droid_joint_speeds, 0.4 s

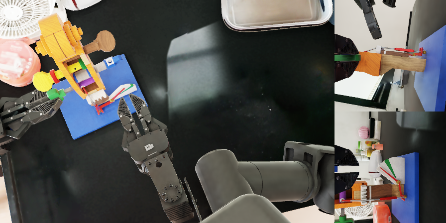R joints -5 -18 54 -138 134 -39 86, 369 5 152, 90 -3 -44, 4 100 0, 13. L joints -82 45 -137 -69 -72 49 75, 447 134 160, -4 -100 -1, 99 -4 -12, 12. Camera 190 1 928, 16 -8 -98, -46 -89 0

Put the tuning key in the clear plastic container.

[0.00, 0.00, 0.00, 0.00, 0.00, 0.00, 0.00, 0.88, -0.22, 0.06, -0.10, -0.19, 0.20, -0.70, 0.04, 1.00]
